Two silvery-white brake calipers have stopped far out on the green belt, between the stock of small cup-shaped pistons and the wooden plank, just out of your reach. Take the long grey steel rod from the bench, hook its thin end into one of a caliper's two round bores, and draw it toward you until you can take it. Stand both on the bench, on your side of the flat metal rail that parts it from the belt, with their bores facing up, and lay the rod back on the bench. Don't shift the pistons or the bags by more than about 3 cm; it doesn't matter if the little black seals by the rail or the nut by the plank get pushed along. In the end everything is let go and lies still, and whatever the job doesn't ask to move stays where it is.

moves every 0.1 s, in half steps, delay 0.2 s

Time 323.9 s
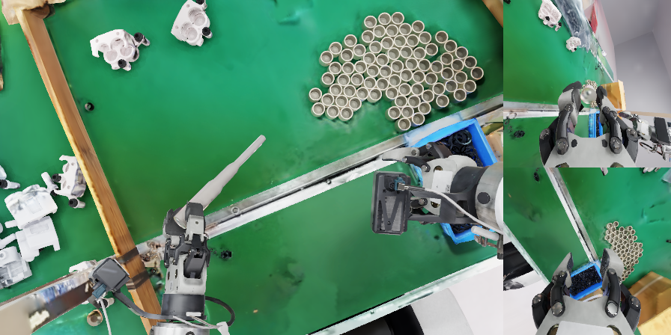C587 R546649260450585516508486599052e652577238 L473648248502531595547416526025e506637117

R523502513497522510500 L455474545487494529490
R522502511498518506500 L466474536493496523490
R520502508498516506500 L470476537492498520490
R525502514497522510500 L457482546486494527490
R520504510496516505500 L466478538491496522490
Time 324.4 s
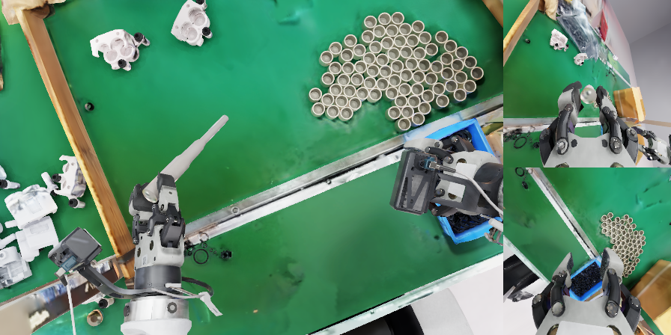C587 R552650263448582523524488596052e659579235 L464641257492538592562429534025e495636127

R520504510496516505500 L470478539491496522490
R525502516497524510500 L458486548487494529490
R520502510498516506500 L468482538494496521490
R519502508498516506500 L470484539492496520490
R525502514497524510500 L460490549485494529490
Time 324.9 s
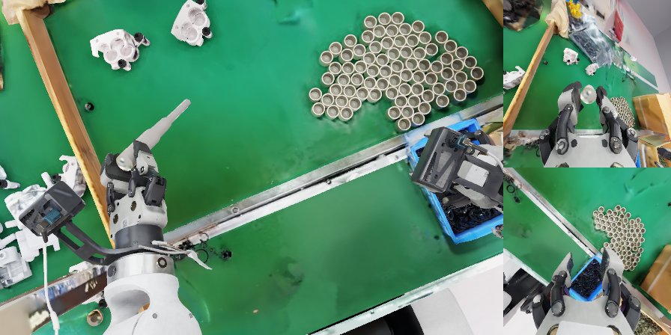C587 R558651266448580531542493591052e664581232 L456637268480544587573448543025e485633139

R520504508498516506500 L468484538491496522490
R517504507499514504500 L467490540494496519490
R519502512498518508500 L456504549489494524490
R522504511498516508500e519516485 L458498548491494522490
R517502507499512504500 L461500547494494519490
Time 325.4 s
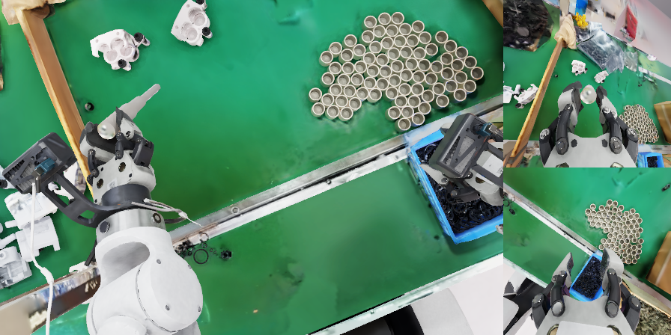C587 R563651269448577538556497583052e668583230 L448637278469548582580467550025e480627150

R511502505497510503500 L462508543493496515490
R509500505499508504500 L466510536494496513490
R509500505499508502500 L468504530497496511490
R506500502 L476504524497498510490
L480500519498498508490
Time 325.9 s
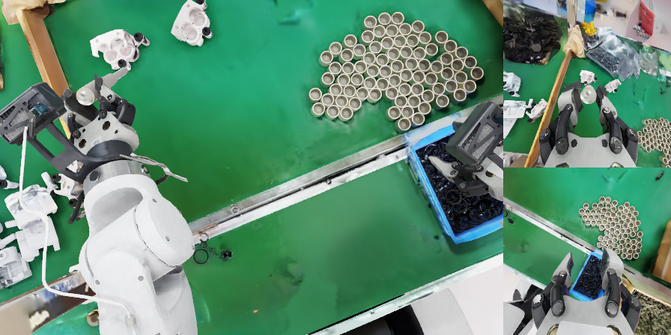C587 R567652271450576542564500577052e671584227 L440639288460548578582481554025e478622162

L481500515498498506490
L482498511500498506490
L483500509500496506490
L484500510
L486498512499498504490
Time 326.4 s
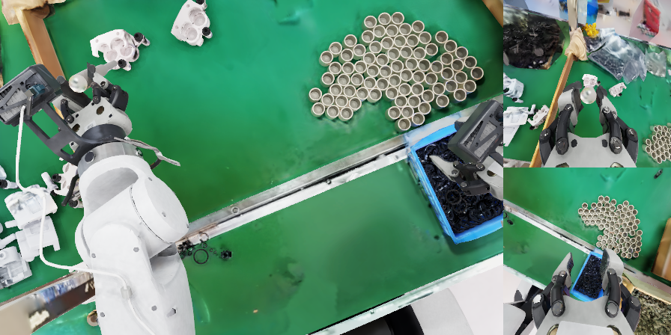C587 R567652271450576542565500576052e671585227 L437641293457547577583486554025e479619166

L484498510
L488496505
L491496502
L494494500
L494492500
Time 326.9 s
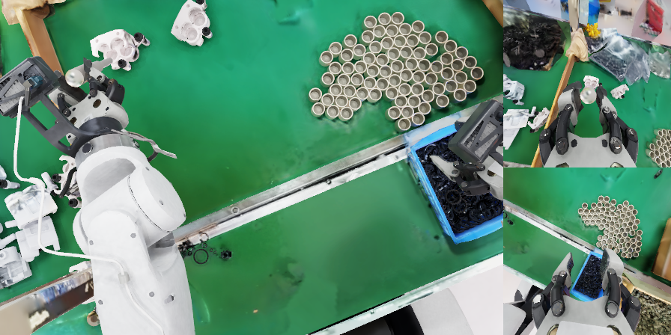C587 R567652271450576542565500576052e671585227 L435642294456548576583487555025e479617169

L494492500
L494494500
L494494500
L496496499
L496500499
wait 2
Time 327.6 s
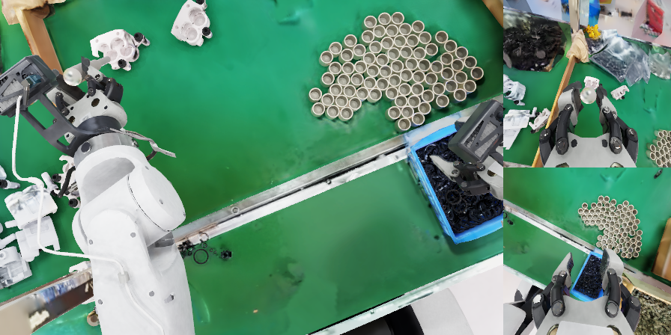C587 R567652271450576542565500576052e671585227 L435641295456547576582488555025e479617169

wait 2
L493520502502500501490
L487538502506500502490
L491554508
L494558513
L498534512
L497520511
L495522515
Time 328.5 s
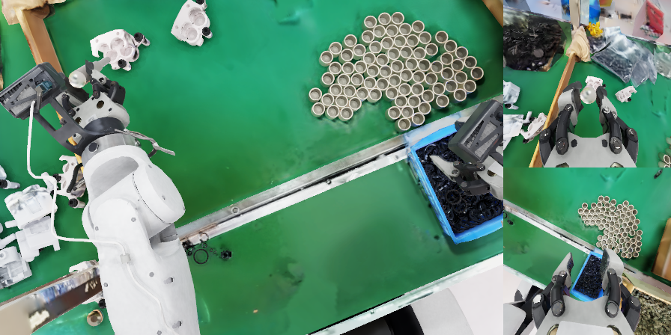C587 R567652271450576542565500576052e671585227 L432651297455545577583488555025e481617171

L499518510
L500516508
L499514510
L502512507
L501510504
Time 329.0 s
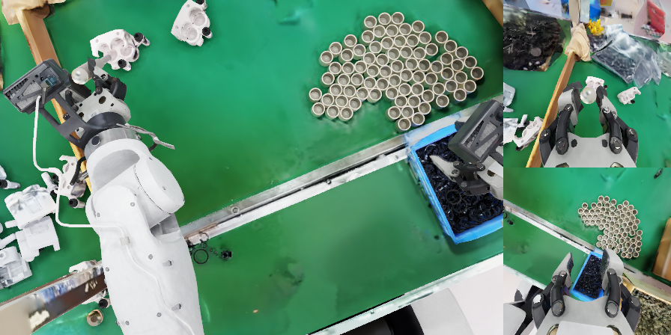C587 R567652271450576542565500576052e671585227 L431656299455544577583488555025e483615175

L500510506
L502512507
L502512507
L502512507
L501510504
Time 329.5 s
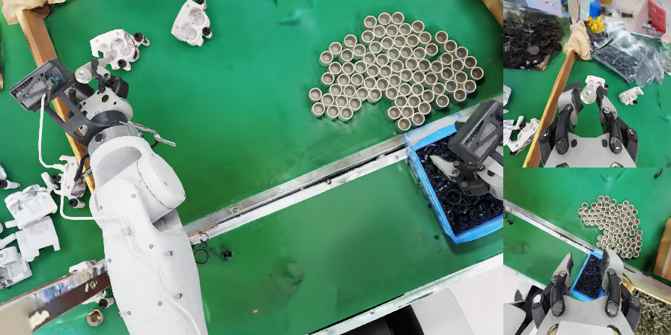C587 R567652271450576542565500576052e671585227 L431659300455544577583488555025e484613178

L503506503
hold
hold
hold
hold
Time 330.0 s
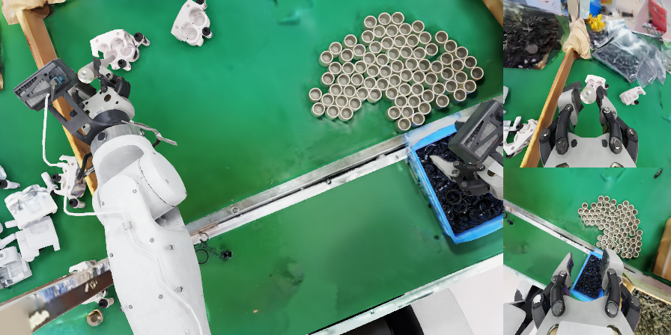C587 R567652271450576542565500576052e671585227 L431661301455545577583488555025e485612179

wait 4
L515496484499500498490
L531494467497500495490
L544498457494498500490
L554504453492496506490
L547504468494498507490
L550506471493498510490
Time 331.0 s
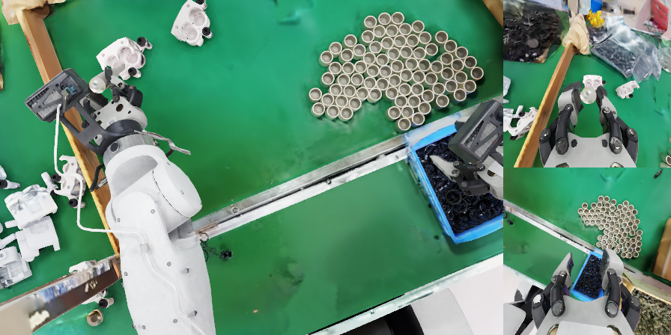C587 R567652271450576542565500576052e671585227 L438659295454547575581488557025e485619171

L556504467489494516490
L554506474490498512490
L558508474491500510490
L560508462490500514490
L553510470493502510490
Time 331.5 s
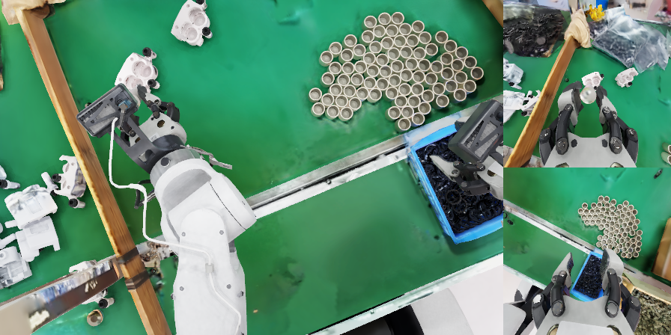C587 R567652271450576542565500576052e671585227 L449658288446547570580500561025e488625164

L545510461492504506490
L545506449489506507490
L537506459492508506490e510522461
L541508460493508504490e516522459
L545508449493506504490
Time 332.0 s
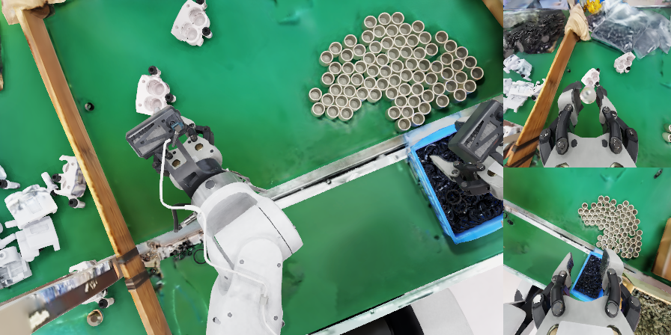C587 R567652271450576542565500576052e671585227 L462658279445548568581511558025e487629157

L540508458493506504490
L539508455493506504490
L545506449492508506490e514518454
L539508460493508504490e524518461
L536512463494506500490
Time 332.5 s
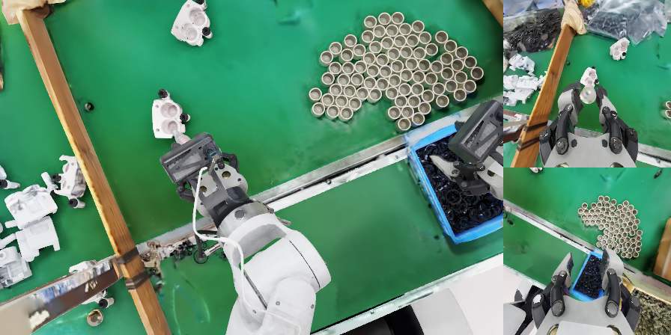C587 R567652271450576542565500576052e671585227 L471658269447549569584518552025e488632148

L530506461495504503490
L530506463494504505490
L526508470493504502490e518510474
L516508480e523510480
L513508483498502499490
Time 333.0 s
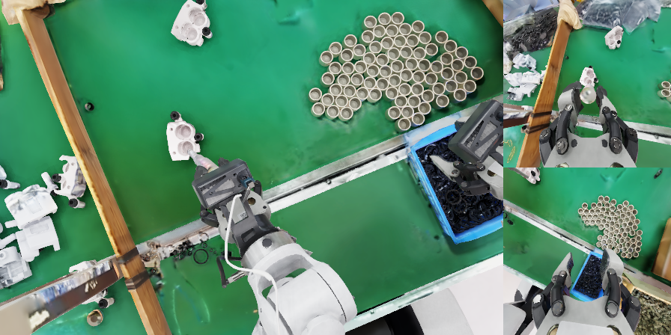C587 R567652271450576542565500576052e671585227 L480658260449550569585523546025e491635141

L512506483
L513506483496502501490
L513508483
L513506485497502503490e517506484
L512506483e518506482
